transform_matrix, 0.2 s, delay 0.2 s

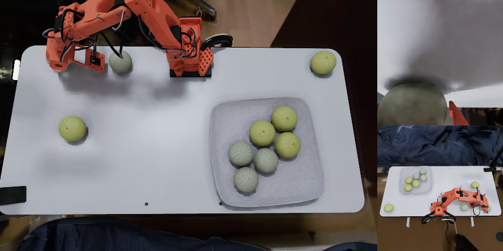R -5 -308 23, 1 -51 -86, 100 -1 2, 51. Camera 269 -19 531, -23 3 -97, 2 100 2
matrix: 0.017 1.000 0.013 -0.005 0.860 -0.008 -0.510 -0.308 -0.510 0.020 -0.860 0.023; gripper: 0.051

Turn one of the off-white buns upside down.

matrix: -0.185 0.982 0.046 0.021 0.836 0.182 -0.518 -0.305 -0.517 -0.058 -0.854 0.049; gripper: 0.047
